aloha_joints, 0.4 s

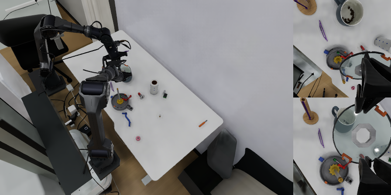R joints 47 111 -67 -22 19 9, 329 30 226, 43 32 -84, 81 -55 20, 18. L joints -26 108 -78 0 53 -83, 364 117 251, 17 -11 -98, 81 -55 20, 5. Camera -2 -611 1095, 34 43 -84, 78 -62 0
[-0.446, 1.892, -1.367, 0.005, 0.920, -1.454, 0.05, 0.823, 1.933, -1.173, -0.386, 0.335, 0.155, 0.18]

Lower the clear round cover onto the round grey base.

[-0.446, 1.889, -1.367, 0.005, 0.920, -1.458, 0.00, 0.743, 1.887, -1.123, -0.079, 0.479, 0.153, 0.36]
